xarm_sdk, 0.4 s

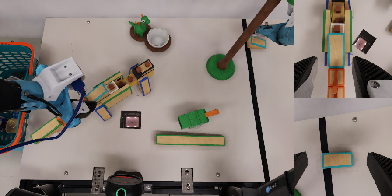R 524 -429 81, 56 -2 -82, -13 -99 -6, 88. L 276 147 165, 28 -40 -87, -82 -57 0, 51. Camera 117 -22 690, 28 1 -96, 1 -100 0
right.set_servo_cartesian([523.8, -429.2, 80.5, -175.5, -34.2, -10.3])
right.set_gripper_position(800)
left.set_servo_cartesian([275.8, 146.7, 165.2, -179.8, -29.2, -55.3])
left.set_gripper_position(458)

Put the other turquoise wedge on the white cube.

right.set_servo_cartesian([515.7, -425.7, 62.6, -179.4, -30.7, -5.3])
right.set_gripper_position(808)
left.set_servo_cartesian([275.9, 146.9, 165.2, -179.8, -29.2, -55.3])
left.set_gripper_position(466)
